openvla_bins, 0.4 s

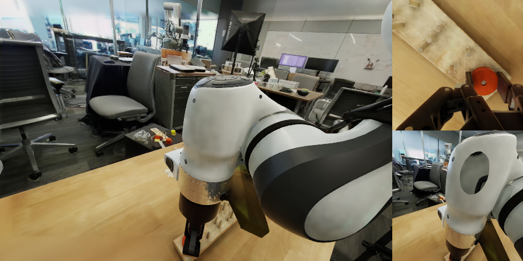R -10 242 351, -12 89 45, -14 43 -89, 35. Camera 399, 12 -89 -45

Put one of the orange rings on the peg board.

128 128 128 128 128 128 1
